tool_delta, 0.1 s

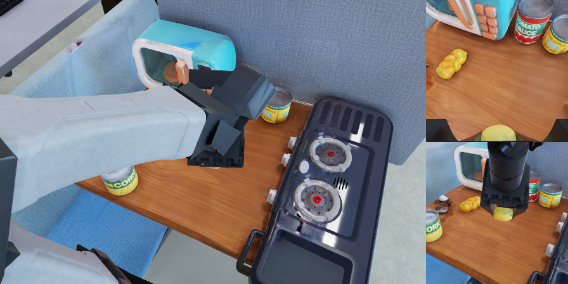R 2 496 342, -2 79 62, 100 4 -1, 41. Camera 577, 0 79 61, 100 0 0

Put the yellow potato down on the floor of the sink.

R460554453489505508494
